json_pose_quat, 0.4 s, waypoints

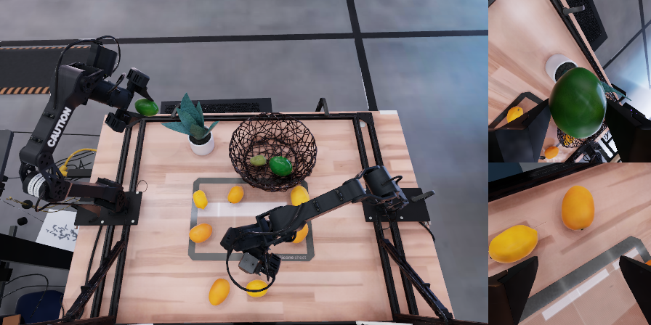R -202 36 105, -36 42 -83, 50 84 20, 79. L 228 315 298, 28 -44 -85, 71 -51 49, 51. Camera -292 23 1014, 42 0 -91, -1 -100 -1
{"right": {"position": [-0.202, 0.036, 0.105], "rotation": [0.236, -0.228, -0.930, -0.167], "gripper": 0.079}, "left": {"position": [0.228, 0.315, 0.298], "rotation": [0.268, 0.869, 0.416, 0.031], "gripper": 0.051}}

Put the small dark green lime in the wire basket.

{"right": {"position": [-0.237, 0.069, 0.098], "rotation": [0.256, -0.214, -0.928, -0.165], "gripper": 0.080}, "left": {"position": [0.170, 0.176, 0.313], "rotation": [0.301, 0.870, 0.389, -0.033], "gripper": 0.011}}
